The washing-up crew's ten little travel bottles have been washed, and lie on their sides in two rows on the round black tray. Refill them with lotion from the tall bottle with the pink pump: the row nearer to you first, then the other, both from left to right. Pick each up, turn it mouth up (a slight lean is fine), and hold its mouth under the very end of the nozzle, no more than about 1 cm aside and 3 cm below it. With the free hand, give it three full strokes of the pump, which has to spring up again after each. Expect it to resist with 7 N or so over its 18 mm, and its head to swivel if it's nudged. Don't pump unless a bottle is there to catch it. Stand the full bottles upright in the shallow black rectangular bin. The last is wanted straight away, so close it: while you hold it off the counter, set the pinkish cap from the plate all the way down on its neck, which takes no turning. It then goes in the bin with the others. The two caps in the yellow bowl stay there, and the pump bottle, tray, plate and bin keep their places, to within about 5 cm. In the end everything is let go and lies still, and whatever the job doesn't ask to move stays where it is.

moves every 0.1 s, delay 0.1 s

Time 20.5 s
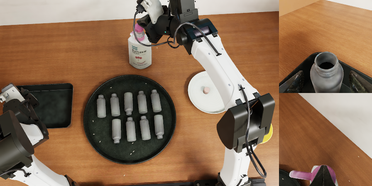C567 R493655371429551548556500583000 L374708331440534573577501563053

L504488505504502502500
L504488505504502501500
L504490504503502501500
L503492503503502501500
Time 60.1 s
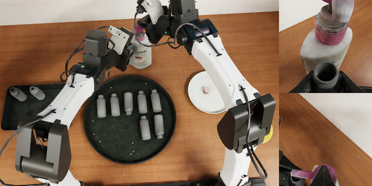C567 R493655370428551547555500583000 L487678362553553566580493440030

L508479504505503498490
L508479504505503498490
L507483503504503498490
L504489501502502499490
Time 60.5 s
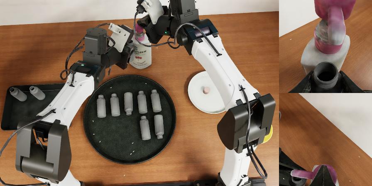C567 R493655370428551547555500583000 L488675363555551567579494439030

L502495500
L501498499
hold
hold
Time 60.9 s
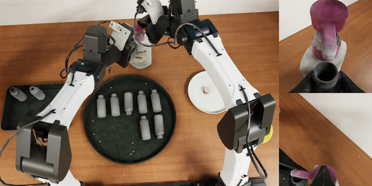C567 R493655370428551547555500583000 L489673363556549566578495438030

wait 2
R503527501495501497500
R506554501491502494500
R508575499487503492500
R511593495482504489500
R512598491479504488500
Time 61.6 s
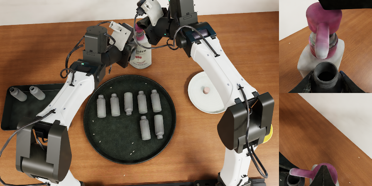C567 R492661371428551547555501583000 L489673363556550566578495438030

R512593492481504488500
R512589492481504488500
R513589491480504488500
R507552495487502492500
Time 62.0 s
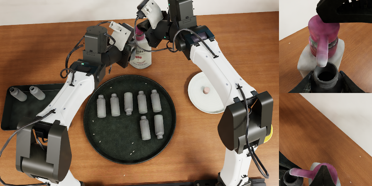C567 R492660371428549548555499583000 L489673363556550566578495438030

R502516499494501496500
R500498499496500498500
R498478500500499500500
R499486502
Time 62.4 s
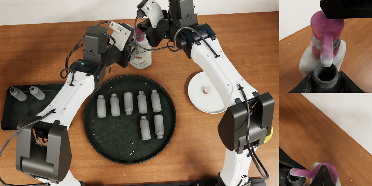C567 R493655370428550548555500584000 L489673363556550566578495438030

hold
R502530502495501496500
R505554502490502494500
R508574500486503492500
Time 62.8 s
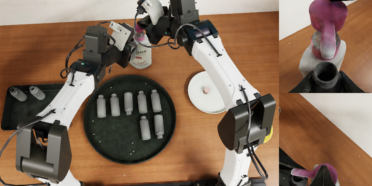C567 R493656370428551547555501584000 L489673363556550566578495438030

R511593496482504489500
R512600493480504488500
R512597493480505488500
R512589493481505488500
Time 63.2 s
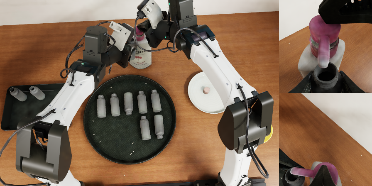C567 R492660371427550547555500584000 L489673363556550566578495438030

R513589492480505488500
R508552496487503492500
R502516500494501496500
R500498499496500497500
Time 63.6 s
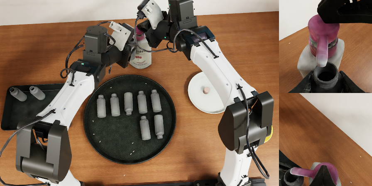C567 R492661371427550547555500584000 L489673363556550566578495438030

R498478501500500500500
R499487503
R500502502
R503529503495502496500
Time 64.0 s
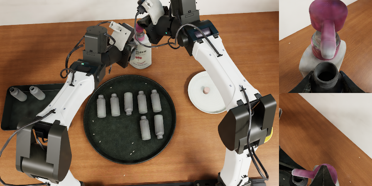C567 R493655370427550547555500584000 L489673363556550566578495438030

R506553503490503493500
R509576501486504491500
R511593498483505489500
R512600493480504488500
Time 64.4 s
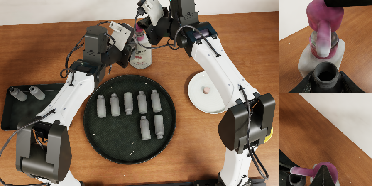C567 R493658371428550547555500584000 L489673363556550566578495438030

R513597493480505488500
R513589494481505488500
R513589492480505487500
R512588492479505487500
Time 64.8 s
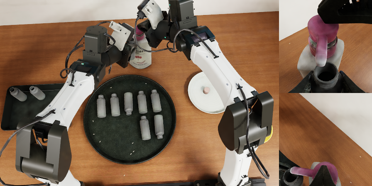C567 R492660371427549548555500584000 L489673363556550566578495438030

R513588492479505487500
R513588492479505487500
R513588492479505487500
R513588493480505487500
R513588493479505487500
R513588492479505487500
R513588493479505487500
R508552496487503492500
R503515500494501496500
R501500499496501497500
R499483501500500499500
R500486503
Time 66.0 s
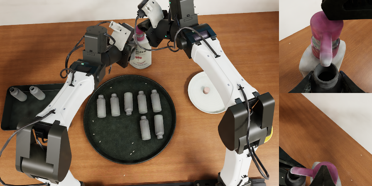C567 R493657370427550547555500584000 L489673363556550566578495438030

R501496502
R500498504 L491500490
R500499505 L482500480
R501502504 L463505472502490500490
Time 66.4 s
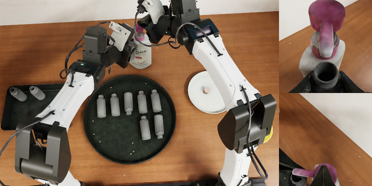C567 R493654370428551547555501584000 L489672361556549567578495438030

R501503504 L446510471503481500490
R501504504 L435517476502470501490
R501503504 L430520482501463501490
R501503503 L427522486502458501490
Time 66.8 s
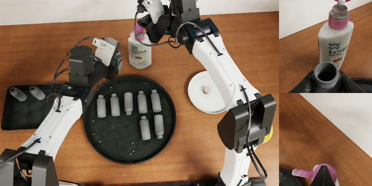C567 R493654370428551547555501584000 L475672351543545578588499452030

R500502502 L423524487502455500490
L420524486502454500490
L418524484502453500490
L418523482502452501490
